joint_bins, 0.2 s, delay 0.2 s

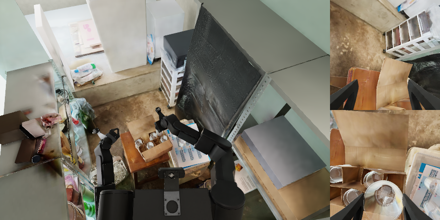R joints -55 13 68 -82 -61 -29 68, 509 35 154, 27 35 -90, 53 -83 -17, 49. L joints 6 -17 11 101 58 21 -49, 478 319 144, 85 -23 -48, 22 -67 71, 66. Camera -110 39 1289, 55 -3 -84, -3 -100 2

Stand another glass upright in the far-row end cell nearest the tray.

129 128 129 131 129 129 125 97 128 128 128 128 128 128 128 169
